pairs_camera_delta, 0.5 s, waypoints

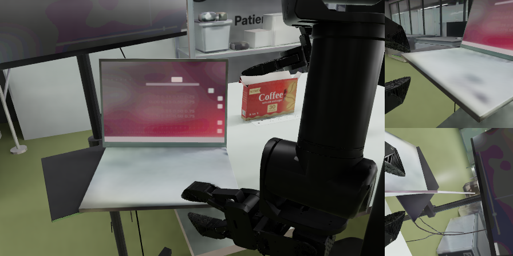R 147 -150 855, -95 31 6, 1 -16 99, 58. L -12 153 593, -74 3 67, 29 92 27, 41. Camera 542, -5 -91 -42

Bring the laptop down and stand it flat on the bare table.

R: position x=-14 y=+8 z=-3 rotation rx=-0.2 ry=+0.0 rz=+0.2 grip=-1 | L: position x=+0 y=+14 z=-6 rotation rx=-1.9 ry=+1.2 rz=+1.2 grip=+1
